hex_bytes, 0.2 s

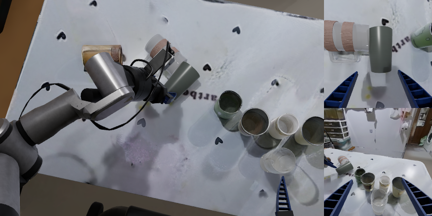R 327 780 1, -5 26 96, 100 -3 6, 102. L 1 970 279, 43 88 22, 72 -19 -67, 82. Camera 1061, 0 98 21, 100 0 0

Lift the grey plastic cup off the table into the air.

80080080080080080000080381789B8038087FA387
